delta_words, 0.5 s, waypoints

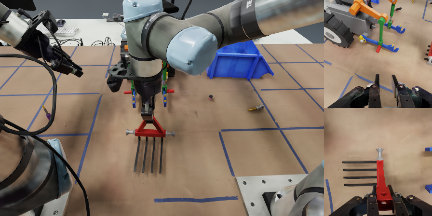R -32 421 390, 0 100 1, 4 -1 100, 24. L -273 350 528, 56 79 24, 43 -3 -90, 25. Camera 562, 1 70 71, 100 -1 0

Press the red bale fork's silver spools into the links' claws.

R left 15 up 33 away 127 tipnear 1 ccw 4 close 24 L right 0 close 1
